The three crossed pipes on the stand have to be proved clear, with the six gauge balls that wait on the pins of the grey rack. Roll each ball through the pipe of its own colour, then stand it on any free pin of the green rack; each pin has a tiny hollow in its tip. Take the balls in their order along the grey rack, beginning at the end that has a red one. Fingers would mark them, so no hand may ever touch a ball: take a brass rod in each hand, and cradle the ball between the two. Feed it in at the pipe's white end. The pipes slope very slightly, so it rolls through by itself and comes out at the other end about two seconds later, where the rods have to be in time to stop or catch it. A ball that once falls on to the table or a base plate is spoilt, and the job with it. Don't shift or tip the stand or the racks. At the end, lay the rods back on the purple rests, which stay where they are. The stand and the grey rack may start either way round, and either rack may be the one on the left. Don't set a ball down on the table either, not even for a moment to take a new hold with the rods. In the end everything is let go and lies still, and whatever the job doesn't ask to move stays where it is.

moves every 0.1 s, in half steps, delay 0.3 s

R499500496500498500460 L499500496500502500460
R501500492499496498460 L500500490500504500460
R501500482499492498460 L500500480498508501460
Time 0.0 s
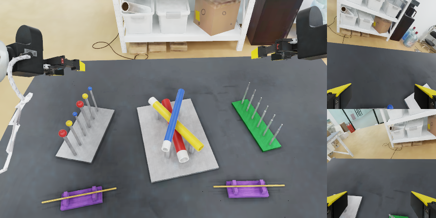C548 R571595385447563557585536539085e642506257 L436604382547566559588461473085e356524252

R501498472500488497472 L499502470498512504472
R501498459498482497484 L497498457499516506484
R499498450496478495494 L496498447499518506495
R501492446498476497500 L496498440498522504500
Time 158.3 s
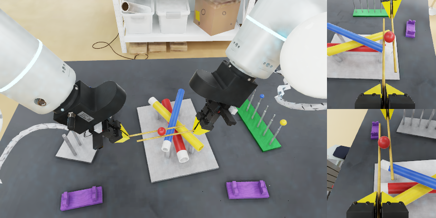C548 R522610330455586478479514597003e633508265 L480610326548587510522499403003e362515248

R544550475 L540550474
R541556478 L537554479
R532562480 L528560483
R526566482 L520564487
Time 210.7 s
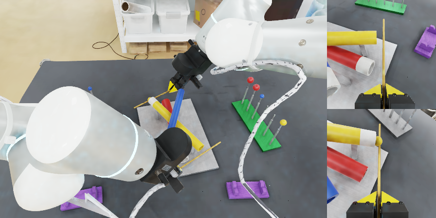C548 R507632389445583493446470579003e610539297 L510632316540587528556500417003e395511270

R502500499
R503498498
R502498496
R503496495
R503494495
R503492498
R503494498
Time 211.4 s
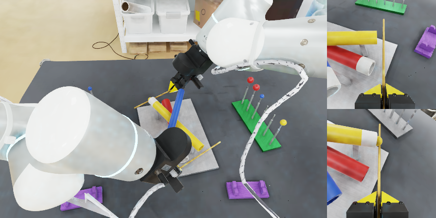C548 R507632389445583493446470579003e610539296 L509632317540587528556500417003e395511270

R499494498
R498496501
R495482507
R493470511
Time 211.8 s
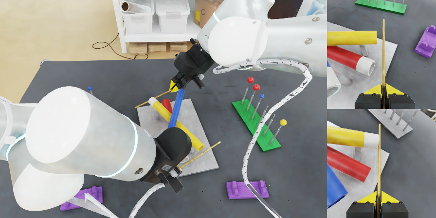C548 R508631388445583493446470579003e611538296 L509632317540587528556500417003e395511270

R497446502
R504430492500500500498
R507444492
R514460479497500500498
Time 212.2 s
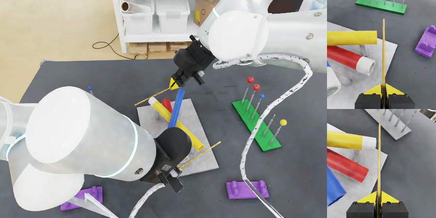C548 R508628389445583493446471579003e611537295 L509632317540587528556500417003e395511270

R528480458493500498498
R538488448493500495498
R542492444493500495498
R544500440493498495498
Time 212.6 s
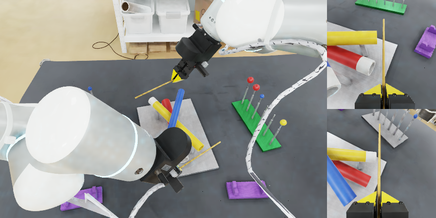C548 R510618385446584492446473580003e614532292 L509632317540587528556500417003e395511270

R547502440492498496498
R547504440491500495498
R550504443491502495498
R548504442492500493498
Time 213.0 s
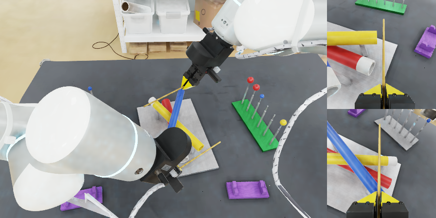C548 R518617375448585488445478580003e622526286 L509632317540587528556500417003e395511270

R548502442493500495498
R548502442493500495498
R547502440491500495498
R548504442491500495498
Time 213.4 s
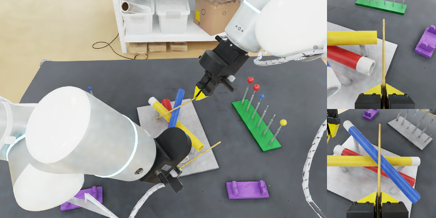C548 R526617364452586483444484581003e629522280 L509632317540587528556500417003e395511270

R547504443492500496498
R548504442492500496498
R548504442491502495498
R545508444492502493498
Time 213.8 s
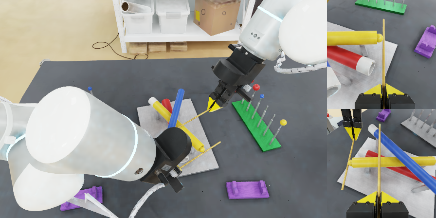C548 R535617353455586478443491582003e636518274 L509632317540587528556500417003e395511270

R544510445493500495498
R534526456495500497498
R525538470
R516532482
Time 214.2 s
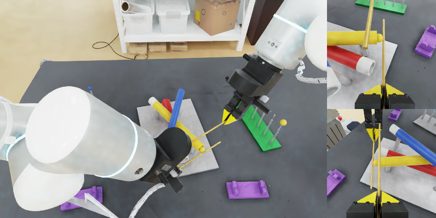C548 R543617342458587474443497582003e642516267 L509632317540587528556500417003e395511270

R508532491
R503530500
R502536499
R502534496
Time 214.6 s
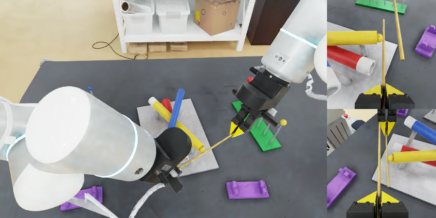C548 R547622337459587473444499583003e645516265 L509632317540587528556500417003e395511270

R503526498
R502522499
R498518501
R498518501
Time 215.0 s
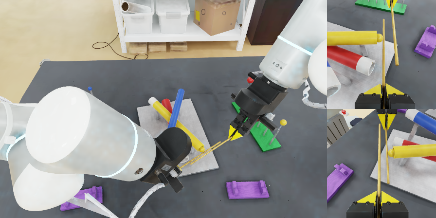C548 R547627337458587473444499583003e645517267 L509632317540587528556500417003e395511270

R498518501
R500518503
R501516502
R501510502
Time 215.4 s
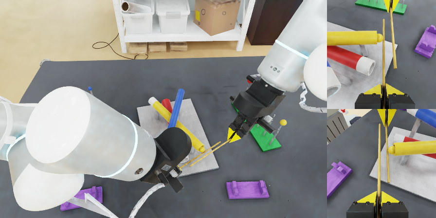C548 R547629337459587473444499583003e644518268 L509632317540587528556500417003e395511270

R500506503
R500504503
R501504502
R501504502
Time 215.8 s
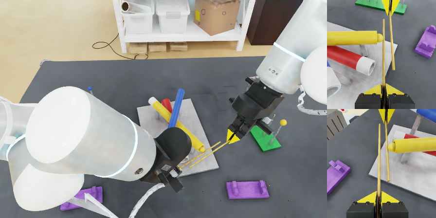C548 R547631337459587473444499583003e644518269 L509632317540587528556500417003e395511270

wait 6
R500500500502500499498 L500502500
R498502501 L498504501
R497504500 L498508501
R496506501 L497510505
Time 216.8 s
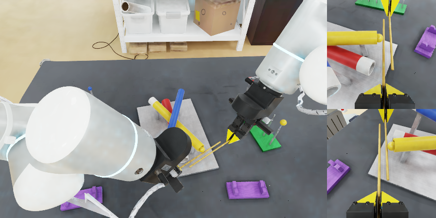C548 R547631338459587473444499583003e643518269 L509632317540587528556500417003e395511270

R495508504 L495510507
R497504505 L497506505
R498504507 L497504505
R498506507 L497504505
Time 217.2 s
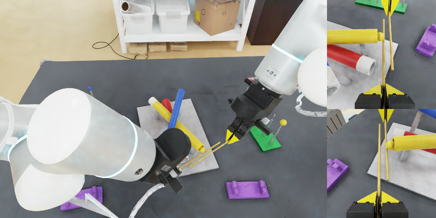C548 R546632338459587473444499583003e643519270 L509633317540587528556500417003e395512271

R498508504 L497502505
R500508503
R501506502
R501504502
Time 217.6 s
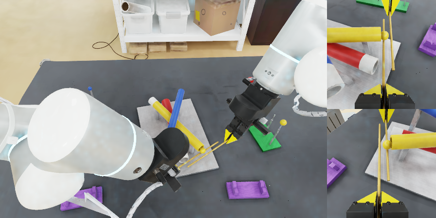C548 R546633339459587473444499583003e642519271 L508634318540587528556500417003e395513271

hold
hold
hold
hold
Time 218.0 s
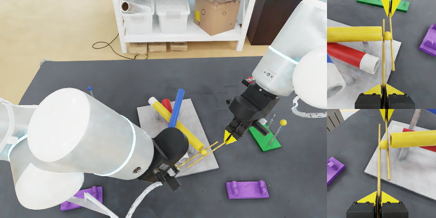C548 R546634339459587473444499583003e642519271 L508634318540587528556500417003e395513271

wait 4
R502500499 L502500499
R504500499 L503500495
R506490498 L511492494
R509480498 L517482492
R514464504 L522468498
R516454510 L524456504
R519440521 L529444508
R523432523 L533436512
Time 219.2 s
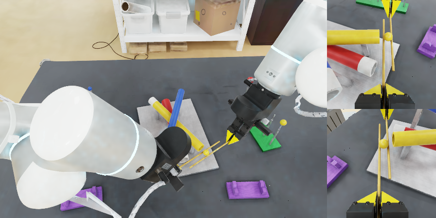C548 R547633338460587472443500583003e643519270 L510633318540588527557500418003e395512270

R527426525 L538432516
R530426525 L539430518
R533432525 L542438518
R535438526 L544446517
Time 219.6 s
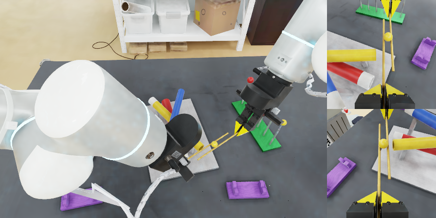C548 R552624340460587472443501582003e645517266 L515623319539588527557500418003e395509267

R537454524 L544460517
R540464525 L542470515
R540478522 L542484515
R542488521 L542492515
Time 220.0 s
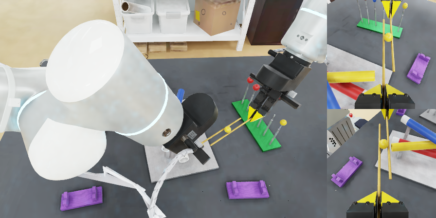C548 R559614344460587472443500582003e648515262 L522613323540588527557500418003e397507266

R542494521 L542498515
R542496521 L542500515
R540496522 L544500514
R540496522 L544500514
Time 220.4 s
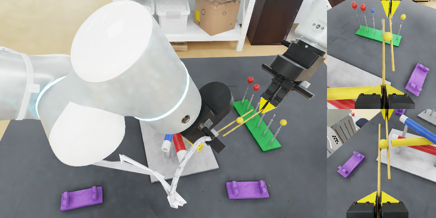C548 R566610347460587473443499582003e650515260 L529610326540587528557500418003e402507268

R540496522 L544500514
R542496521 L542500515
R542496521 L542500515
R542498521 L542500515
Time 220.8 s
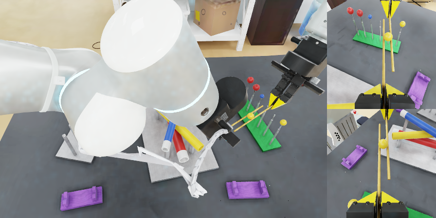C548 R573610351459587473443499582003e651516260 L536610330540587528557500418003e408509271

R540498522 L542500515
R540498522 L544500514
R540498522 L544500514
R539498520 L544500514
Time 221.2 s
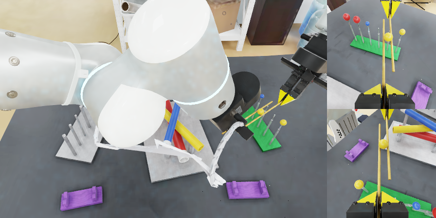C548 R580610354459587473443499582003e651517260 L543610333540587528557500418003e414511274

R538498519 L541502513
R535498518 L538502513
R531504514 L531508511
R527512512 L527516512
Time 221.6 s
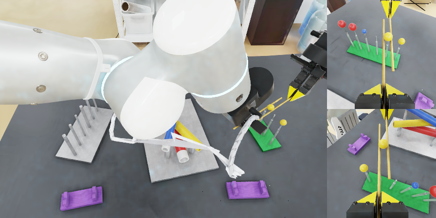C548 R588610358459587473443499582003e652518261 L550610337540587528557500418003e420513277

R521522507 L519526508
R514528504 L514532504
R510526503 L505532503
R506522501 L502530503
